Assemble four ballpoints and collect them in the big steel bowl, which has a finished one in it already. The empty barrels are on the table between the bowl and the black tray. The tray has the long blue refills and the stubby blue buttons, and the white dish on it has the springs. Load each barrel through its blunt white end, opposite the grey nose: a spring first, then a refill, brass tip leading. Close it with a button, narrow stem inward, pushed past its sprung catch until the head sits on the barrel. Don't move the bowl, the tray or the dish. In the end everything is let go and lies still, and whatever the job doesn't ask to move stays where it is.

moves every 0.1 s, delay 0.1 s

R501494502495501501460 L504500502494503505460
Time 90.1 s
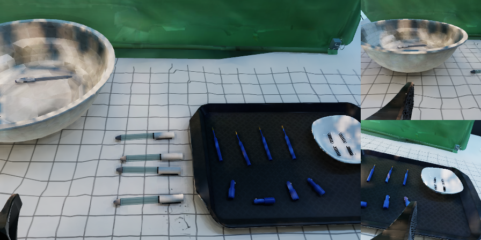C548 R589596293498526597597479508100 L441591295499519598600499501100

R501489504489501501460 L507499504488506509460
R502484508485502502460 L510498507484509513460
R501483511484502502460 L512496508484511514463
R502486514483502502467 L513498509484512515476
R502488516483502501484 L513499510484513515491
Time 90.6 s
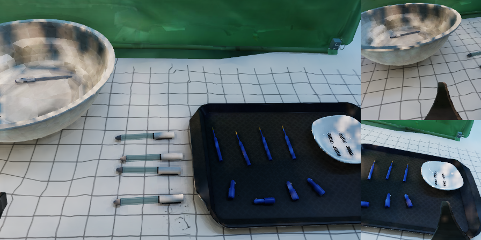C548 R589590296499544590598483509025 L444591297506539592599513488032

R502490519483502501500 L513500511484514514500
R501491521483502502500 L514501512485514514500
R501494524483502502500 L515502513485516513500
R501496526484502502500 L517503514485517511500
R501500527484503501500 L518505514485517510500
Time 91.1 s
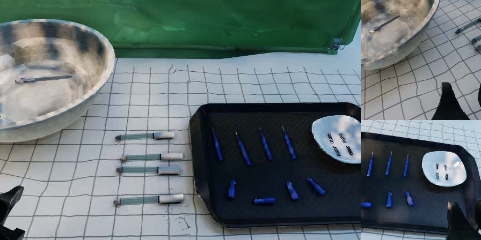C548 R589586305500564577599488510022 L450592302513561578589527464032

R502502528483503501500 L519506515486517510500
R502505530483504502500 L519507515486517510500
R502508531483503501500 L520508515486518510500
R501512532483503502500 L520511514487519509500
R501515532483503502500 L521512514487519508500
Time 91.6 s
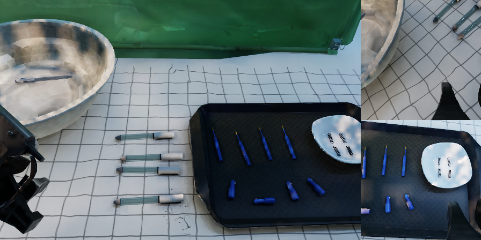C548 R589588318502581559599491508022 L457596308520578560573529438032

R501519532483503502500 L523514513487520507500
R502520531484504502500 L525515513487520507500
R503525531483504502500 L525517512487520506500
R503528530483504502500 L525519511487521505500
R503531528483504502500 L525520510487521504500
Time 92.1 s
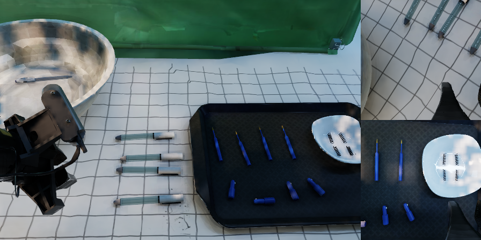C548 R589598332502592538600495507022 L466604314525590537549521416032

R503533527484504502500 L526521509487521504500
R503524517489504501500 L519515505491514502500
R503524514490503501500 L518515503491513501500
R503523513490503501500 L518515503491513501500
R503524513490503501500 L518515503491513501500
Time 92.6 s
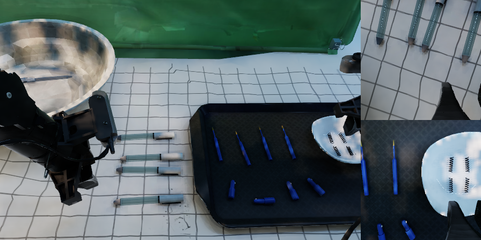C548 R589609341502598521600497504022 L473612317527595518528510405032

R502516508493503501500 L513510501494509500500
R502514505494502501500 L512509500495508499500
R503512504494502501500 L512509500495507499500
R503513504494502501500 L512509500495507499500
R503512503495502501500 L510508499495506499500
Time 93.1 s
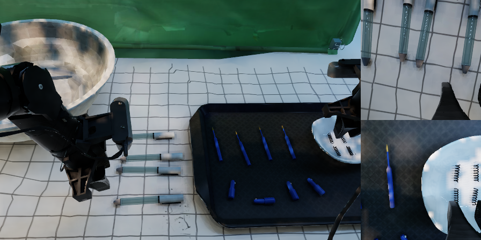C548 R589616345502599513600498502022 L477616318527596509517505402032

R503510503496502501500 L509506499496505499500
R502508502496502501500 L509505499496505499500
R502508502496502501500 L509505499496505499500
R502508502496502501500 L509505499496505499500
R503507501497501500500 L508504499497504499500
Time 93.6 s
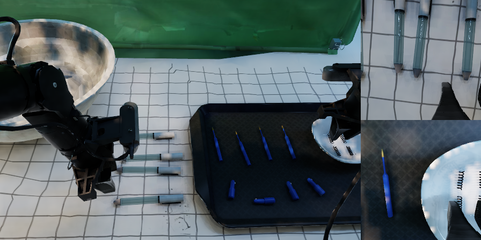C548 R589620346501600509600499501022 L479619318527596504511501401032

R503504500 L506502499498502499500
R503501499 L505501498
R503500500 L505500498
R502500499 L505500499
R502500499 L504500499
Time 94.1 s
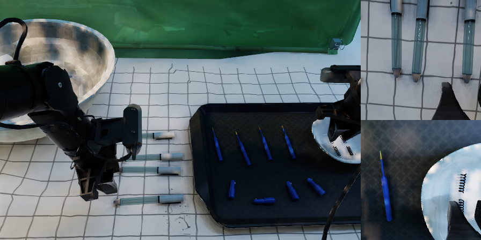C548 R589621347501600508600499501022 L479620318528596503509500400032

R502501499 L503500499
L502500499
hold
hold
hold
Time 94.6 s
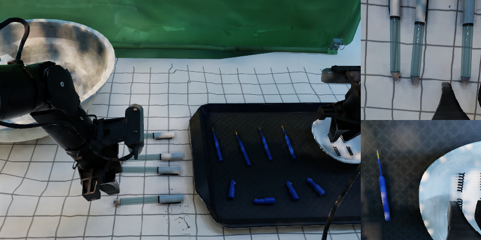C548 R590621346501600507600499501022 L480620318528596502509499400032

hold
R502506502495502501495 L508504496500501498500
R504513503490504501495 L516508493500501495500
R504514502491504500500 L521512490500501493500
R502511500493503500500 L522515489500500492500
R500507500496501500500 L522514493501500493500
R499505501 L522512497501499495500
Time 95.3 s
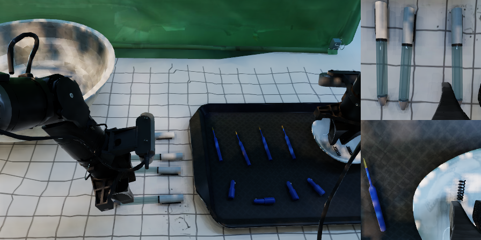C548 R591625348501600497600499496017 L489623314537593500506497400032

R500505501498501500500 L521511500501499496500
R500506501 L520511501501499497500
R500507501 L513516501
R499508500 L506520501
R499509500 L500518501
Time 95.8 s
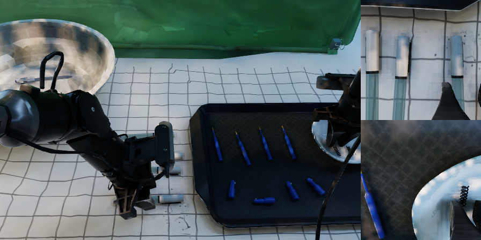C548 R591628348501600495600499496017 L496628315541591501506498400032

R499510501 L497514500
R499509500 L497510499
R499510500 L497508499
R500510500 L497506499
R499510499 L497505499
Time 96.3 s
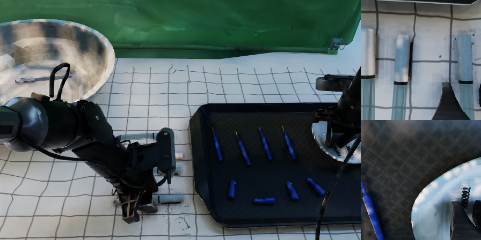C548 R591628348501600495600499495017 L497631315542591501506498400032

R499510499499500500483 L497504499500499501469
R499510499499500500483 L497504498500499501468
R499509498 L496504498500499501483
R500509498 L497504498500499501487
R500509498 L497503498499500501488
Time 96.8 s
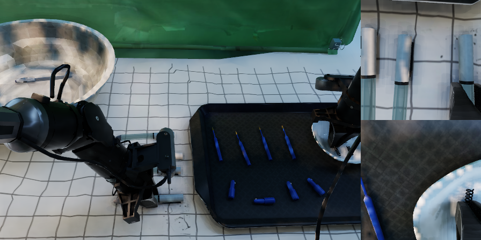C548 R591628348501600495600499495005 L497631315542591502507499400013

R500508498 L497503498499500501488
R498485499504499500496 L496490498
R496462499509499499496 L495477498
R485451501514494497496 L496466500
R474442506520490494496 L498456502
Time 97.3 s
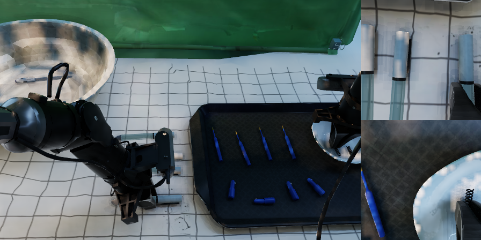C548 R590623347501600500600499495005 L495628313540592500506497400013

R477457507515468493496 L501452510502498495490
R486474505508448491496 L502452515503497492490
R496486502502434488496 L503458519504496489490
R500489501500429487496 L506462521503495487490
R500488502500427487496 L508465522504495485490
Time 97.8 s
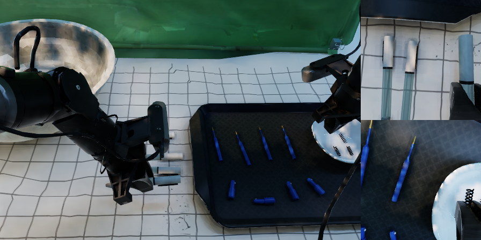C548 R585616348505599512582489557005 L495615317547588503511497401013

R499487502500427488496 L508465522504495485490
R499487502500427488496 L508465522505496485490
R499487503500427488496 L508465523505496485490
R488477504506447488496 L508466522505496485490
R477467506512466489496 L508467521504496486490
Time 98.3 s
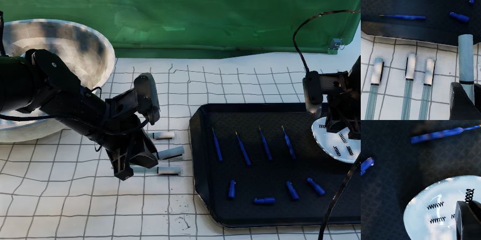C548 R585615349505599514496486599005 L497607325561578510518498402013

R476465506514483493496 L507472516503497489490
R473463506516488494496 L507473516503497489490
R471461506517489494496 L506473517503497488490
R477465505515492495496 L505476515503498489490
R474463505515491495496 L506474516504498489490
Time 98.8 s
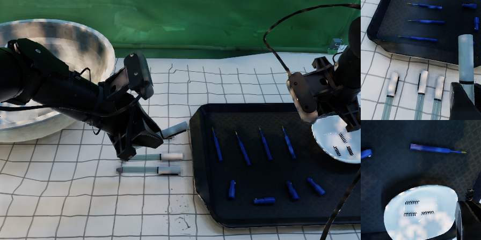C548 R574605351510594533475470592005 L499601330570570515524497403013

R472462505516490494496 L506472517504497488490
R476465504515491495496 L505474515504498490490
R473463504516491495496 L505473516504498489490
R472460505517490494496 L506472517504497488490
R476464504515492495496 L505474515503498490490
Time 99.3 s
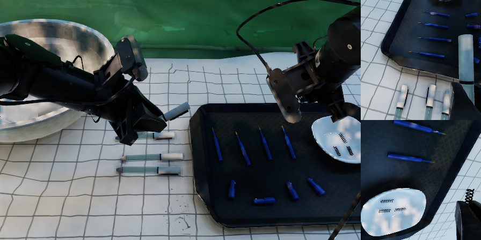C548 R564595353512586550460458582005 L500596335577561520528496404013

R474462504516491495496 L505473516503498489490
R472459504517490495496 L506471516504497488490
R475462504516491496496 L505473514504498489490
R474459504516491496496 L505471515504498489490
R472456504518490496496 L505470517504497488490
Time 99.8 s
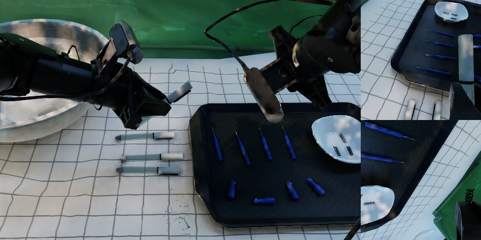C548 R553587355511575565447449568005 L502590340582551525532494406013

R475459504516491497496 L504472515504498489490
R473456504517491497496 L504471515505498489490
R471453504518490496496 L505470516505498488490
R475457503516492497496 L504472514505498489490
R473455504517491497496 L504470514505498489490
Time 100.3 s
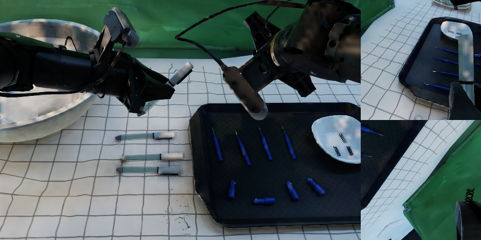C548 R542577356506561579434443549005 L503585346586541530537491407013

R472453504518490496496 L504468515505497488490
R475458503516491497496 L504470514504498489490
R473458503516491497496 L502475509504499492490
R471457503517490496496 L501480505504501495490
R474461502515492497496 L501482503504501496490
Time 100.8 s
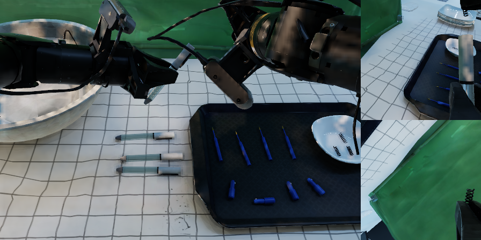C548 R531566358499545589425441529005 L504581349588533534540489409013

R473461502515492497496 L501483502504502497490
R473462502515492497496 L501483502504501497490
R474462501514492497496 L501483502504501497490
R481468500511494499496 L500486502503501497490
R488481497507497501496 L500489501
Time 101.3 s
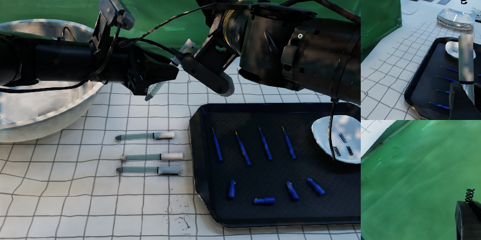C548 R520557359490532594419443511005 L504579350589531534539490408013

R492490495505499502496 L500494500
R493495495504500502496 L500497500
R495498495503500501496
R497497495
R498496495503500501496
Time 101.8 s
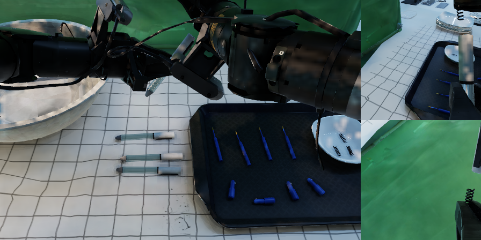C548 R517560358489530595419442509005 L504577350589529534538491408013

R498494495503500502496
R497494496503500502496
R497494496503501501496
R499491497503501501496
R500489497
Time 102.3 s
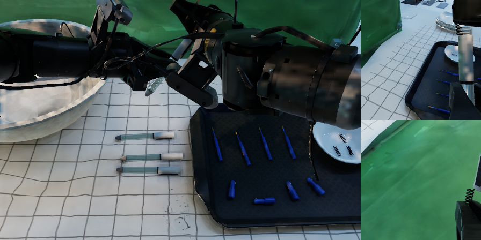C548 R515563357488530595419442508005 L504577350589529534538491408013

R502488497
R502488497
R502488497
R502489497
R503490498
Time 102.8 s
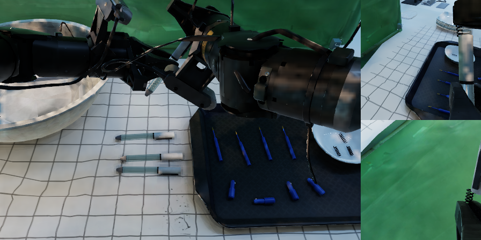C548 R515562357488529595419442507005 L504577350589529534538491408013

R503491499
R502494500
R501496500
R500497500
R500498500
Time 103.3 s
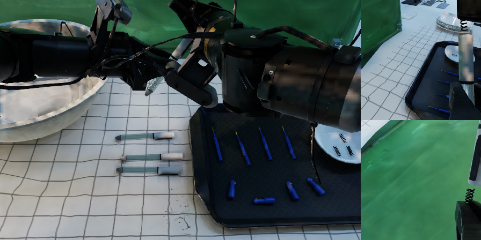C548 R516560356489528595419441507005 L504577350589529534538491408013

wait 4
R498500500
R497501499
R498502499
R498503500
R499503500
R500503500
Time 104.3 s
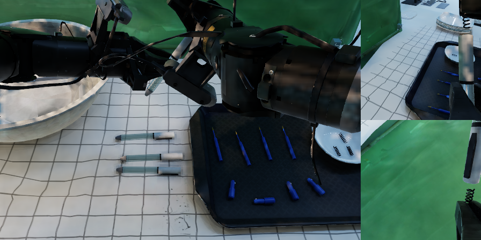C548 R515560356488527596420441507005 L504577350589529534538491408013

R499503500
R500504501
R500503501
R500503501
R500503501
R500503501
R500503500
R500502500
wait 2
R500502500
R500502500
R499503500
R498504500
R498504499
